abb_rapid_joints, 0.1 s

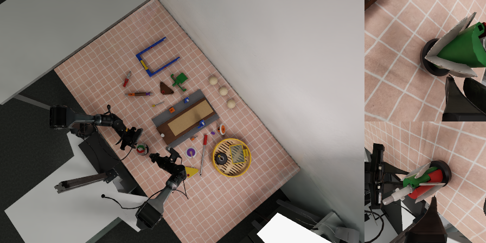R joints 13 100 -53 47 68 -31, 218 -98 88, -31 63 -72, 15 -71 -69, 65. L joints -35 90 -39 -56 39 64, 167 37 65, -8 -58 -81, -81 -43 39, 17. Camera 341 -178 1400, 9 11 -99, 78 -63 0
T_ROB_R: MoveAbsJ [12.6,100.5,-52.6,47.5,68.2,-30.6], vmax, fine, tool0;
T_ROB_R: g_MoveTo 65.0;
T_ROB_L: MoveAbsJ [-35.2,89.7,-38.7,-56.0,39.2,64.1], vmax, fine, tool0;
T_ROB_L: g_MoveTo 16.9;

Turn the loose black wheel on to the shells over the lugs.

T_ROB_R: MoveAbsJ [11.2,102.1,-60.4,40.2,67.1,-22.2], vmax, fine, tool0;
T_ROB_R: g_MoveTo 77.8;
T_ROB_L: MoveAbsJ [-34.0,87.0,-38.9,-54.1,40.8,61.8], vmax, fine, tool0;
T_ROB_L: g_MoveTo 17.3;
